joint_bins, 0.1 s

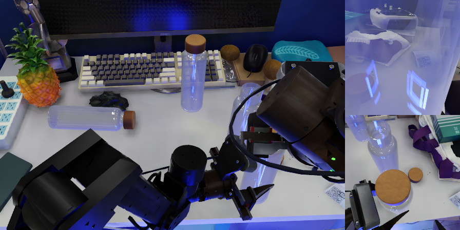R joints 52 74 77 -68 39 53, 255 -154 265, 69 -14 -71, -18 -98 1, 73. L joints -47 133 63 59 31 6, 308 -164 72, 18 -97 -14, -98 -18 1, 63. Camera -25 56 625, 69 -8 -72, -11 -99 0

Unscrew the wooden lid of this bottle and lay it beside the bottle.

123 128 122 138 126 122 216 128 129 128 130 128 126 64
